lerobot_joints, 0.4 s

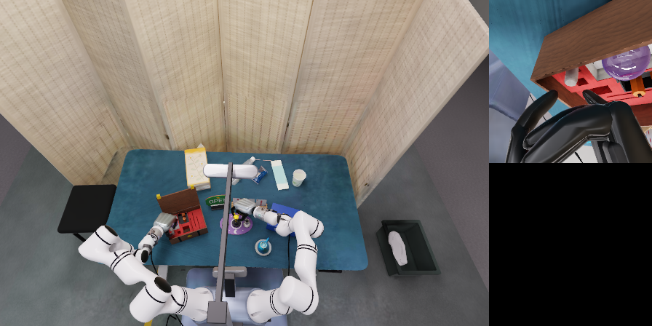R joints 72 -88 -4 -67 -83 37 33, 423 -13 78, -51 57 -65, 75 66 -1, 11, tips -20 105 107, -41 116 135, -43 79 93, -54 79 74, -68 84 61. L joints -47 -62 12 -107 50 54 26, 352 305 86, -20 -48 -85, 97 -21 -11, 26, tips 30 95 118, 53 119 135, 49 78 87, 63 78 74, 72 83 55. Camera -123 -33 1402, 56 -2 -83, 0 -100 2
{"right_j1.pos": 72.0, "right_j2.pos": -87.8, "right_j3.pos": -4.0, "right_j4.pos": -66.6, "right_j5.pos": -83.2, "right_j6.pos": 36.9, "right_j7.pos": 32.5, "right_grip.pos": 11, "right_thumb_x.pos": -19.7, "right_thumb_y.pos": 104.8, "right_thumb_z.pos": 106.7, "right_index_x.pos": -41.1, "right_index_y.pos": 116.1, "right_index_z.pos": 135.3, "right_middle_x.pos": -42.9, "right_middle_y.pos": 79.4, "right_middle_z.pos": 92.6, "right_ring_x.pos": -54.4, "right_ring_y.pos": 79.1, "right_ring_z.pos": 74.4, "right_little_x.pos": -68.3, "right_little_y.pos": 84.1, "right_little_z.pos": 61.3, "left_j1.pos": -47.4, "left_j2.pos": -62.2, "left_j3.pos": 12.0, "left_j4.pos": -107.0, "left_j5.pos": 49.9, "left_j6.pos": 54.2, "left_j7.pos": 25.6, "left_grip.pos": 27, "left_thumb_x.pos": 30.5, "left_thumb_y.pos": 94.7, "left_thumb_z.pos": 117.9, "left_index_x.pos": 53.2, "left_index_y.pos": 119.3, "left_index_z.pos": 134.6, "left_middle_x.pos": 49.4, "left_middle_y.pos": 78.0, "left_middle_z.pos": 86.6, "left_ring_x.pos": 63.1, "left_ring_y.pos": 78.0, "left_ring_z.pos": 73.7, "left_little_x.pos": 72.1, "left_little_y.pos": 83.5, "left_little_z.pos": 54.6}

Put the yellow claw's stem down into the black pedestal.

{"right_j1.pos": 71.7, "right_j2.pos": -89.1, "right_j3.pos": -4.4, "right_j4.pos": -64.8, "right_j5.pos": -83.9, "right_j6.pos": 37.2, "right_j7.pos": 33.3, "right_grip.pos": 0, "right_thumb_x.pos": -19.8, "right_thumb_y.pos": 104.7, "right_thumb_z.pos": 106.8, "right_index_x.pos": -41.1, "right_index_y.pos": 116.1, "right_index_z.pos": 135.2, "right_middle_x.pos": -42.8, "right_middle_y.pos": 79.4, "right_middle_z.pos": 92.5, "right_ring_x.pos": -54.3, "right_ring_y.pos": 79.1, "right_ring_z.pos": 74.3, "right_little_x.pos": -68.3, "right_little_y.pos": 84.1, "right_little_z.pos": 61.3, "left_j1.pos": -47.3, "left_j2.pos": -62.3, "left_j3.pos": 12.0, "left_j4.pos": -106.9, "left_j5.pos": 49.9, "left_j6.pos": 54.2, "left_j7.pos": 25.6, "left_grip.pos": 23, "left_thumb_x.pos": 30.5, "left_thumb_y.pos": 94.7, "left_thumb_z.pos": 117.9, "left_index_x.pos": 53.2, "left_index_y.pos": 119.4, "left_index_z.pos": 134.6, "left_middle_x.pos": 49.4, "left_middle_y.pos": 78.0, "left_middle_z.pos": 86.6, "left_ring_x.pos": 63.1, "left_ring_y.pos": 78.0, "left_ring_z.pos": 73.6, "left_little_x.pos": 72.1, "left_little_y.pos": 83.5, "left_little_z.pos": 54.6}
